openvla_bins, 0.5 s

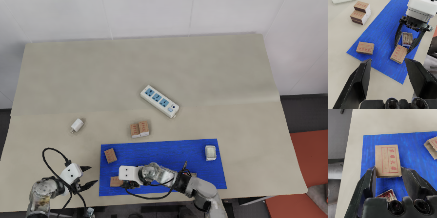R -155 273 972, -76 33 56, -5 -89 45, 36. L -248 228 885, 66 -11 74, 55 75 -37, 49. Camera 1020, 1 -44 -90

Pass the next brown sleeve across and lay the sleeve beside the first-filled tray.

128 129 132 128 128 128 158 128 128 128 128 128 128 155
